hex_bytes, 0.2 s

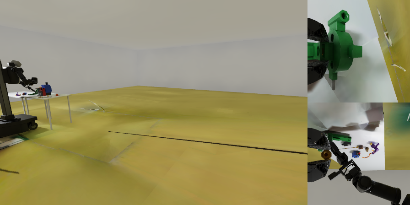R -2824 292 3323, -76 41 50, -35 -91 22, 20. L -2982 503 3621, 55 71 43, 62 -1 -78, 38. Camera 562, 0 21 98, 100 0 0

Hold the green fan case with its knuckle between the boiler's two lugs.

800800800800800800FFF8AE801754800800800FFF
